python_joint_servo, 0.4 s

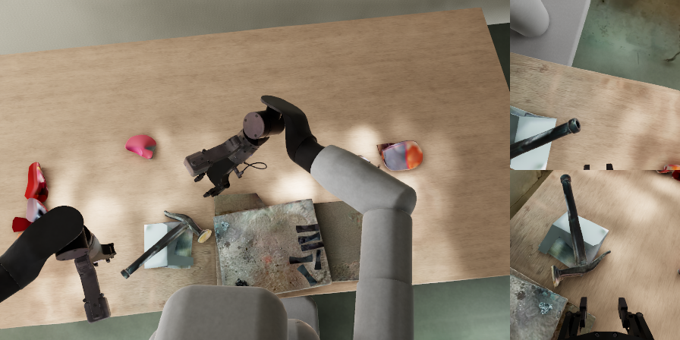R joints 81 11 -107 -54 46 -7 62, 431 88 134, -28 61 -74, 86 50 8, 39. L joints -126 84 147 -127 19 -26 -74, 251 331 137, -3 9 -100, -32 94 10, 21. Camera 55 -48 1239, 35 1 -94, -3 -100 -2
right.servo_j([1.410, 0.198, -1.860, -0.948, 0.804, -0.117, 1.081])
right.gripper.move(0.039)
left.servo_j([-2.207, 1.459, 2.565, -2.218, 0.336, -0.451, -1.296])
left.gripper.move(0.021)

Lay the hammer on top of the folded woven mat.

right.servo_j([1.412, 0.202, -1.856, -0.952, 0.805, -0.120, 1.079])
right.gripper.move(0.040)
left.servo_j([-2.081, 1.496, 2.422, -2.213, 0.339, -0.467, -1.321])
left.gripper.move(0.022)
